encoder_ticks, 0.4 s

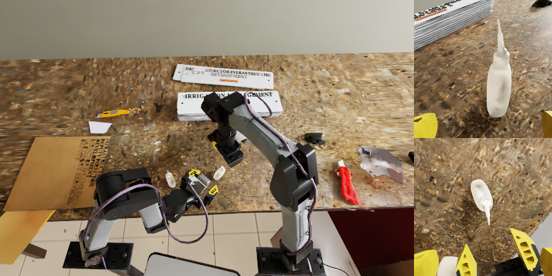R joints 36 114 109 -85 0 92, 301 -91 173, -1 0 -100, -83 -56 1, 74. L joints -63 120 27 80 -24 2, 253 -30 64, 77 -60 -21, -63 -77 -13, 75. Camera -146 -37 914, 57 1 -82, 3 -100 1
2453,3342,3284,1075,2043,3092,74,1334,3410,2358,2953,1771,2075,75

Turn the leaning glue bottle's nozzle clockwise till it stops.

done
